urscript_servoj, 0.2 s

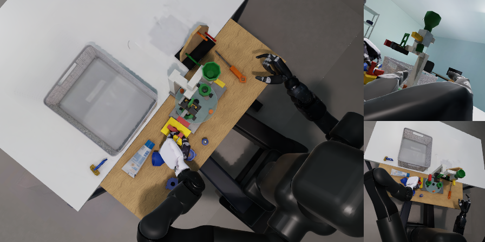R joints 16 -11 -9 -28 7 -8 -4, 320 -268 169, 60 70 38, 58 -71 40, 61, tips -31 85 163, -35 162 176, -32 94 110, -52 98 108, -68 101 103. L joints -86 42 -125 -31 -72 8 71, 406 77 84, 1 -71 -70, 100 2 -1, 15, tips -6 114 158, -5 155 166, 9 105 109, 27 109 111, 48 115 108. Camera 356 140 1351, 6 -8 -99, -81 -59 0
servoj([0.2807, -0.1851, -0.1649, -0.4843, 0.1303, -0.1465, -0.0742]) # right
rq_move(0) # right
set_thumb([-0.031, 0.085, 0.163]) # right
set_index([-0.035, 0.162, 0.176]) # right
set_middle([-0.032, 0.094, 0.110]) # right
set_ring([-0.052, 0.098, 0.108]) # right
set_little([-0.068, 0.101, 0.103]) # right
servoj([-1.5018, 0.7371, -2.1806, -0.5351, -1.2542, 0.1440, 1.2461]) # left
rq_move(195) # left
set_thumb([-0.006, 0.114, 0.158]) # left
set_index([-0.005, 0.155, 0.166]) # left
set_middle([0.009, 0.105, 0.109]) # left
set_ring([0.027, 0.109, 0.111]) # left
set_little([0.048, 0.115, 0.108]) # left

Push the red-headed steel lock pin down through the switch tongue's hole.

servoj([-1.5012, 0.7365, -2.1806, -0.5332, -1.2531, 0.1435, 1.2458]) # left
rq_move(100) # left
set_index([-0.005, 0.157, 0.167]) # left
